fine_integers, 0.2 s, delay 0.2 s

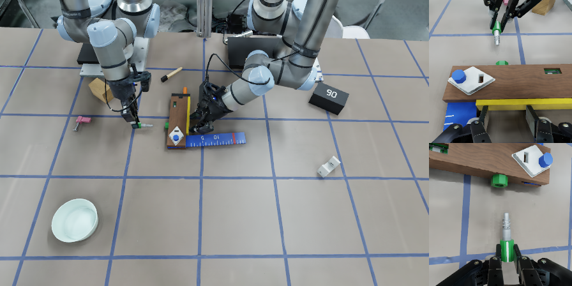R 367 -232 39, 36 15 -92, 92 7 38, 20. L 355 -36 26, 0 -67 -74, -100 0 0, 56. Camera 891 -2 803, -51 5 -86, 1 100 5
36739,-23204,3859,19644,21609,5384,1959,35451,-3611,2581,17895,-18003,6893,5594

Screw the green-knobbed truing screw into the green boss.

35592,-20253,3061,20375,21160,6067,0,35455,-3615,2575,17879,-18020,6903,5639
